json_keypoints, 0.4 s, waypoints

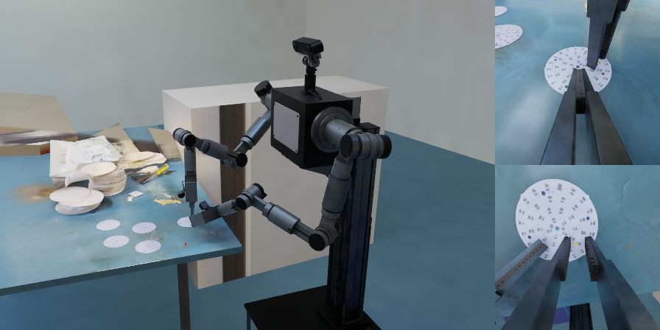R 503 -129 15, 0 -1 -100, -24 -97 1, 16. L 508 -83 16, 36 -77 -52, -91 -42 -1, 0. Base. Camera 883 1516 837, -33 -88 -34, -94 35 0
{"right": {"points": [502.9, -127.7, 134.9, 507.2, -111.0, 14.8, 498.5, -146.3, 15.1]}, "left": {"points": [464.5, 9.6, 78.6, 499.1, -87.5, 16.4, 517.3, -79.1, 16.6]}, "base": [0.0, 0.0, 0.000]}

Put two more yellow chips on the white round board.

{"right": {"points": [512.6, -157.3, 161.4, 518.8, -140.2, 41.4, 506.0, -175.0, 41.5]}, "left": {"points": [464.5, 10.0, 77.4, 498.2, -86.7, 14.0, 516.4, -78.3, 14.0]}, "base": [-0.1, -0.1, 0.000]}
